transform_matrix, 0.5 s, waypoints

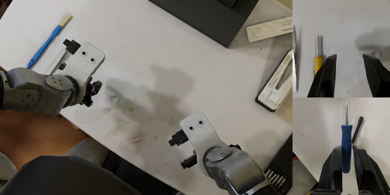R 200 -86 46, 12 20 -97, 87 -49 0, 12. L 217 180 57, 45 -6 -89, -11 -99 1, 33. Camera 111 -10 845, 16 9 -98, 50 -86 0
right matrix: 0.471 0.874 0.118 0.200 0.850 -0.486 0.203 -0.086 0.234 0.005 -0.972 0.046; gripper: 0.012
left matrix: 0.884 -0.111 0.454 0.217 -0.096 -0.994 -0.056 0.180 0.457 0.006 -0.889 0.057; gripper: 0.033

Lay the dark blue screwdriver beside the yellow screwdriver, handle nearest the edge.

right matrix: 0.773 0.612 0.165 0.204 0.598 -0.791 0.129 -0.059 0.210 -0.001 -0.978 0.049; gripper: 0.000
left gripper: 0.034
